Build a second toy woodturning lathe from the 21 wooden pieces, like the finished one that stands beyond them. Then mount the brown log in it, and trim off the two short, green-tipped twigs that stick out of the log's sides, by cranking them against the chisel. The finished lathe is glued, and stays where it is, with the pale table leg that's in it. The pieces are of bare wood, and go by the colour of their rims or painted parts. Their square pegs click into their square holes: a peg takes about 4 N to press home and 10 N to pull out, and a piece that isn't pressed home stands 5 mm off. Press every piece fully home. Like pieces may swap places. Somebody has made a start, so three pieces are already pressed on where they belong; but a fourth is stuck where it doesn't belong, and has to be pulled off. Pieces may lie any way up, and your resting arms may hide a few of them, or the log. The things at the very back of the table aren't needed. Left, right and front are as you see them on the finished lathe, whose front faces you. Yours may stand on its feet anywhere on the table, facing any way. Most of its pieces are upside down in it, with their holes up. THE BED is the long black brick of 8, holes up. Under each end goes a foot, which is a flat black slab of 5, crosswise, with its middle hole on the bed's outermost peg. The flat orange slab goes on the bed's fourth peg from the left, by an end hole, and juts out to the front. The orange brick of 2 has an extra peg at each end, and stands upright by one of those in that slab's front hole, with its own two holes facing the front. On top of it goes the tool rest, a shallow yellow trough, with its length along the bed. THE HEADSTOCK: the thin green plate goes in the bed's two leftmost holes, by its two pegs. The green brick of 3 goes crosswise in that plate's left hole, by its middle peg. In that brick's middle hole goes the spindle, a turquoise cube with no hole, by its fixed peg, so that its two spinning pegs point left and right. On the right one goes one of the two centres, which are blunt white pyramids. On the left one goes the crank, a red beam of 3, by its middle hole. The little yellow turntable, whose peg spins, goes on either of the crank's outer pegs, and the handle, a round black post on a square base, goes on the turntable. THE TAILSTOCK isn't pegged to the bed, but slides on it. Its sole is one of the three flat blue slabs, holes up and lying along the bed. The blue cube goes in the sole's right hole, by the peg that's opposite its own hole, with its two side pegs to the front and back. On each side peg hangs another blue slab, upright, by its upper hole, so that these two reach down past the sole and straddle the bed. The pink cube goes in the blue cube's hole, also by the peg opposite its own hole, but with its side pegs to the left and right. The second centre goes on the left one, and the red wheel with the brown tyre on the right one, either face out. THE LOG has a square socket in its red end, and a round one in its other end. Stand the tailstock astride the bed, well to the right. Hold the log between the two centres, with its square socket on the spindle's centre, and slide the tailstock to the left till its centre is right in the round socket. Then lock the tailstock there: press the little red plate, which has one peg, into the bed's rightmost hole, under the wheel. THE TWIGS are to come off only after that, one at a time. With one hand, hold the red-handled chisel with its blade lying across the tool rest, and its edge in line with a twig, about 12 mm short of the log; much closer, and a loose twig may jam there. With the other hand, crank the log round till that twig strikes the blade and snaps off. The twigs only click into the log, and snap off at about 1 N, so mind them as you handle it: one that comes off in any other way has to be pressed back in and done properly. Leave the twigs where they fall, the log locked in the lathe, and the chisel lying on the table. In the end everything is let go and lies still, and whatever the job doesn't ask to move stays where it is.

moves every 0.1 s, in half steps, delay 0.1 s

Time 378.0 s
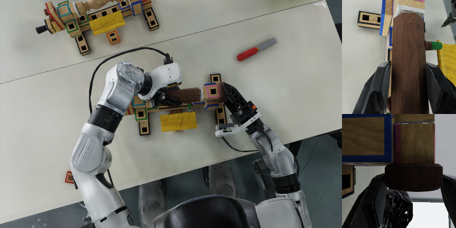C580 R535682304440500580500400500051e578683223 L509684297572569491512475404034e463646257

L502500500498500500520
L502500500498500500520
L502500499500500500516
hold
hold
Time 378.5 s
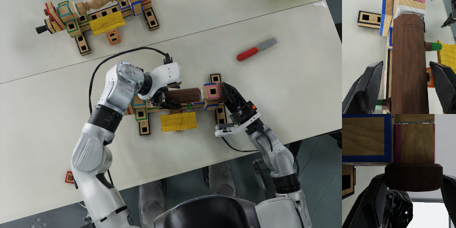C580 R535682304440500580500400500051e578683223 L509684297572568491512475404052e463646257

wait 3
R498500500
R496500499
R496500499
R496500499
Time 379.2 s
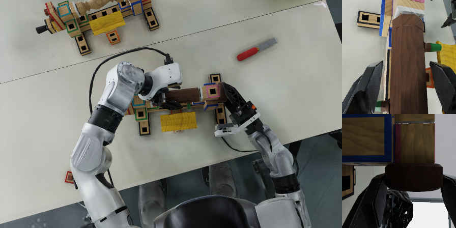C580 R535682304440500580500400500051e578683223 L509684297572569491512475404052e463645257

R496500499
R496500499
R496500499
R497500497
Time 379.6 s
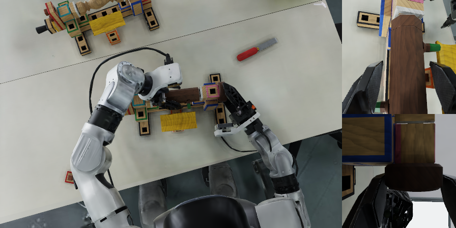C580 R534682304440500580500400500051e578683223 L509684296572569491512475404052e463645257

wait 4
R500500500
hold
R500500500500500500521
R500500500500500500521
R502500500500500500517
R507504504
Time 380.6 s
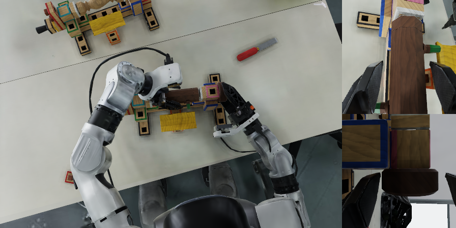C580 R534682303439499579501400499070e578683223 L509684296572569491512475404052e463645257

R505504503
R505504503
R503502503
R513502499 L497490503
R519500496500502500500 L495478505
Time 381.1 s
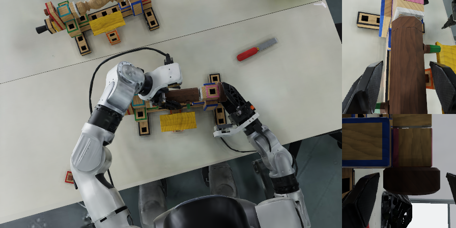C580 R534682304440500580500400500071e578683223 L509684296572569491512475404052e463645257

R536500488 L490456506504500499500
R548500481 L488440505507500496500
R534498486 L496432499519502490500
R516496494 L506432491527504484500
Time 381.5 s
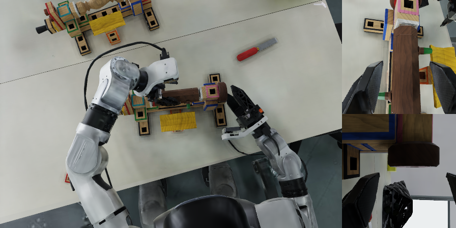C580 R541683301440501580500400500071e581680221 L507675298574567495512480403052e460641255

R504496499 L511428488536504480500
L515426487538506478500
L515426489541506477500
L515424489541506475500
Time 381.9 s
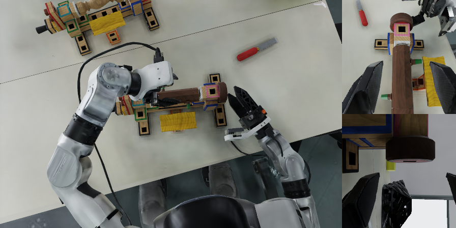C580 R541682301440500580500400500071e582680220 L507663296581558508510501400052e453639250

L511424488541506475500
L508424485541506475500
L504424484543504475500
L502424482543502475500
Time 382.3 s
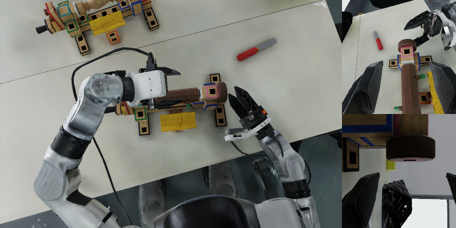C580 R541682301440500580500400500071e582680220 L508652295587545518510520403052e448639245

L501422480543502475500
L499422477541504475500
L496424474541504475500
L494426474541502475500
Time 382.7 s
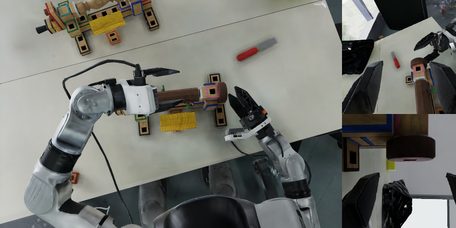C580 R541682301440500580500400500071e582680220 L507638291593525527514544411052e444641238

L491426471543502473500
L488426466543502473500
L484428463543502473500
L485428461541502475500
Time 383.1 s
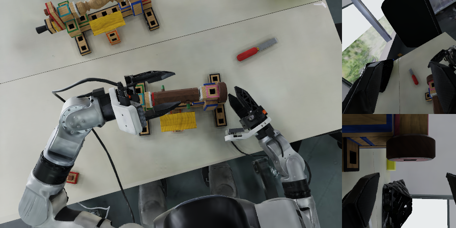C580 R541682301440500580500400500071e582680220 L504626286595504531522562425052e441642233

L481432458541502475500
L478434456541502473500
L474438455540502472500
L474438453540502472500
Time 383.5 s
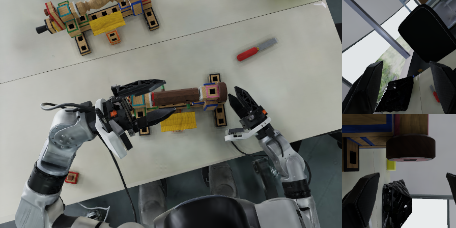C580 R541682301440500580500400500071e582680220 L501615279594482528532574441052e440643229

L471442450540502472500
L469446447540502472500
L468452445540502472500
L468456445539500474500
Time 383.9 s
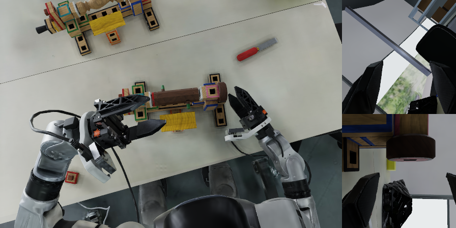C580 R541682301440500580500400500071e582680220 L496606270590460521545579459052e439646226

L465460442539500474500
L463464442539500474500
L461468439540502472500
L461472439538502472500
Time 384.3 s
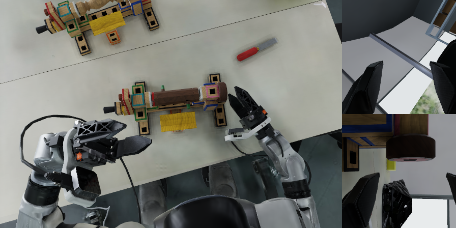C580 R541682301440500580500400500071e582680220 L490598260582443509557579477052e439648224

L459476441536502472500
L458480443535502473500
L456486442535502473500
L456490444533500473500
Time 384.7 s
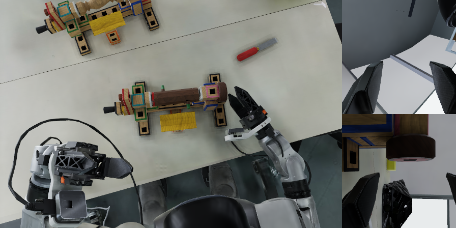C580 R541682301440500580500400500071e582680220 L483594249570429492570571493052e439652224

L456496444533502473500
L456498444533502473500
L471502466521500482500
L474506471516500483500
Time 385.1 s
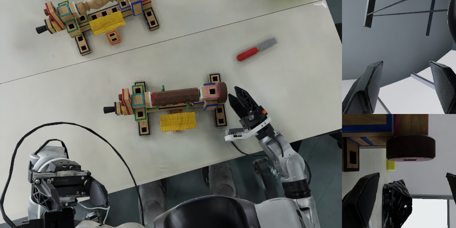C580 R541682301440500580500400500071e582680220 L475592238558423475581559505052e441656225

L474508473516502483500
L472508473518502484500
L485506486510500492500
L488506491506500493500
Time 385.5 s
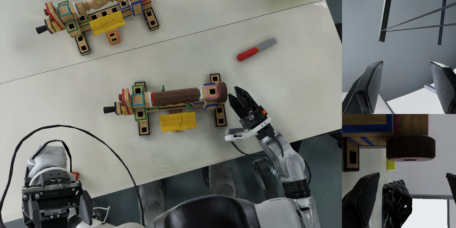C580 R541682301440500580500400500071e582680220 L471592233550421465586550510052e442659226

L488508491506500491500
L486510490506502491500e512524509
L489510493506500493500e514524512
L493506496503500495500
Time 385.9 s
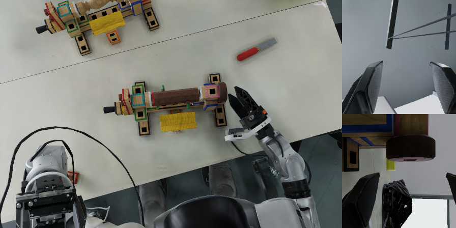C580 R541682301440500580500400500071e582680220 L468593230546421460589544513052e443661227

L493504496501502494500
L493506496501502494500
L494506499
L499506504
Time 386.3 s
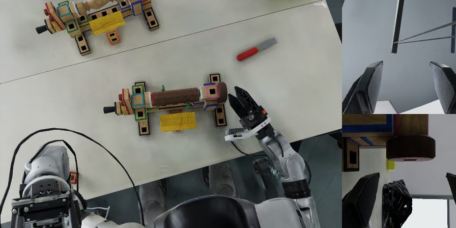C580 R541682301440500580500400500071e582680220 L466593228542421456590540514052e444663228

L502506507e505510503
L502504509e507508506
L502502511
L504502511
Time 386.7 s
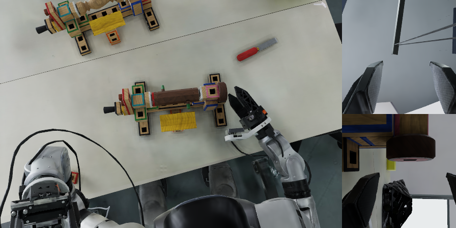C580 R541682301440500580500400500071e582680220 L466594227542421456590540515052e445664229

L504502509
L502502507
L501502504
hold
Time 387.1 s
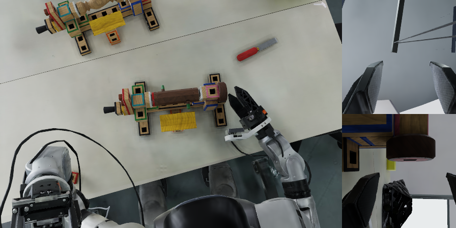C580 R541682301440500580500400500071e582680220 L466594228542420457590541513052e445664228

hold
hold
hold
L482506479515502489500
L466512461526506479500
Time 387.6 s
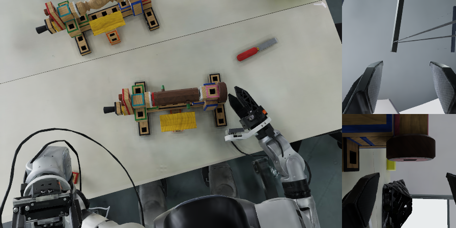C580 R541682301440500580500400500071e582680220 L466594228542420457591540513052e445665229

L453522446536506472500
L454526444536506472500
L456530444538504472500
L457532447537504474500e532516537
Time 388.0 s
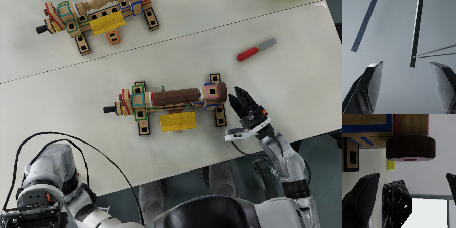C580 R541682301440500580500400500071e582680220 L457598219524425439597519514052e449668233

L458538451535506473500e538516540
L457540455533508473500
L461540458533508475500
L461544458535508473500
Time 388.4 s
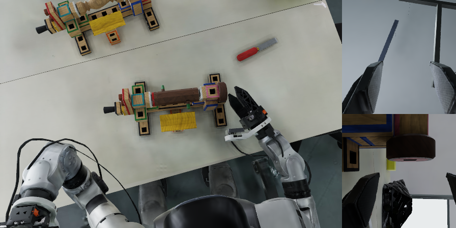C580 R541682301440500580500400500071e582680220 L450604212510435425599501513052e454670239

L459550464536510472500e534498537
L462552468536510472500e540496540
L463552473533510473500
L465548473530510476500
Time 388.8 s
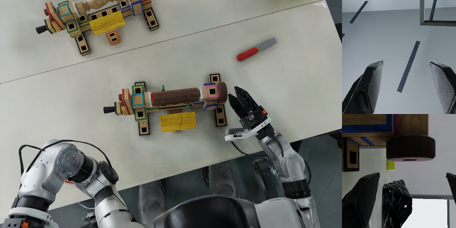C580 R541682301440500580500400500071e582680220 L441615204493455411597477504052e460669245

L466554479533512475500
L469560484533512473500e537482536
L470562489533512473500e540478538
L469556491531512474500
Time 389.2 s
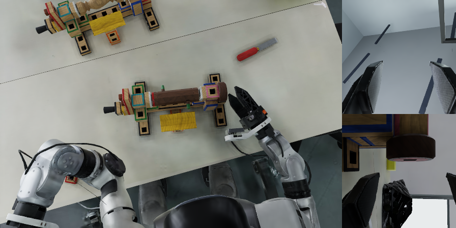C580 R541682301440500580500400500071e582680220 L434626201479478405591460490052e465667250

L473554493530512476500
L473556502530514476500
L478558507531514474500
L480558507531514474500e528462527
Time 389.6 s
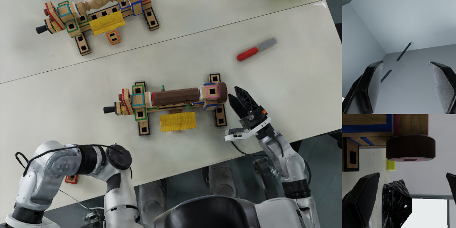C580 R541682301440500580500400500071e582680220 L429638200470501405582450474052e469662255

L483558510529514474500e530458528
L482554514528516476500
L484554517528516476500
L487550520528516476500
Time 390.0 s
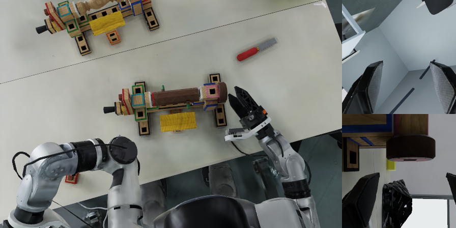C580 R541682301440500580500400500071e582680220 L426649202465524410571444458052e473657258

L488548524526516475500
L489548528526516475500
L491546531526518475500
L493546531528518476500e508452508
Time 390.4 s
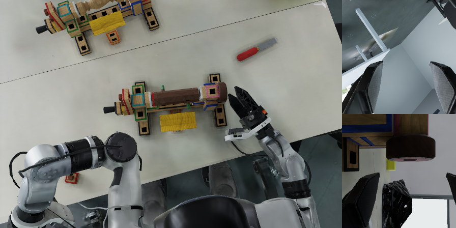C580 R541682301440500580500400500071e582680220 L424662207463550422554443438052e474650260

L494542534528518478500e506450508
L495542536528518478500
L497538536526518477500
L499536539526518477500
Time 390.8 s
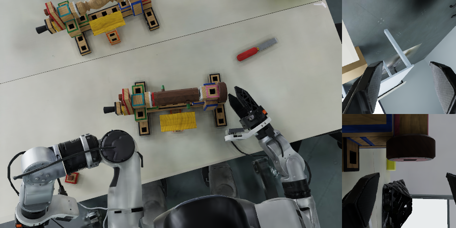C580 R541682301440500580500400500071e582680220 L425672212465568436539448424052e474643261

L498534541526520477500
L500532543528520478500
L502530544528522478500
L503528546526522477500
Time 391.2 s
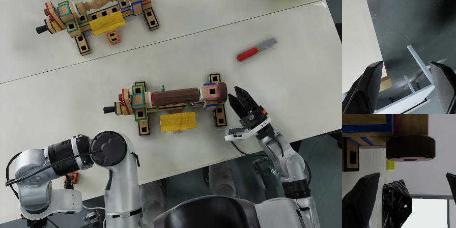C580 R541682301440500580500400500071e582680220 L426681220472585454522459411052e473637261

L507526547526522477500
L507526549526522477500
L509524549526524479500
L508522551527524480500
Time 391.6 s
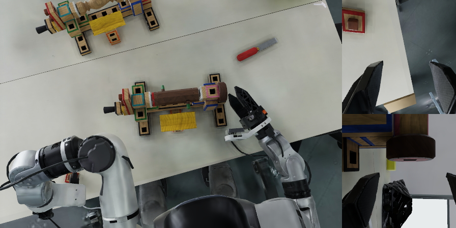C580 R541682301440500580500400500071e582680220 L430689230485596476504477403052e470631259

L510520552526524479500
L507518547523520483500
L503510538517518488500
L498510524512512495500
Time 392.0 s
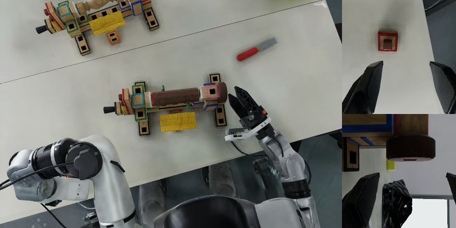C580 R541682301440500580500400500071e582680220 L433694239497600493490492401052e467629257

L494512515507510498500
L491512510504506501500
L487508509503504503500
L487506509503504503500
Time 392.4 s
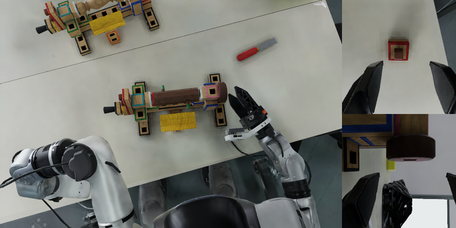C580 R541682301440500580500400500071e582680220 L434698241501600496486496401052e466630257

L487504509
L488504507503504503500
L488504507
L486500505
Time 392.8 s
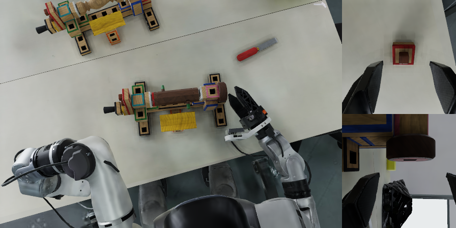C580 R541682301440500580500400500071e582680220 L435701242503600498484498401052e465632257

L485494503
L485490501
L486490499
L486490499
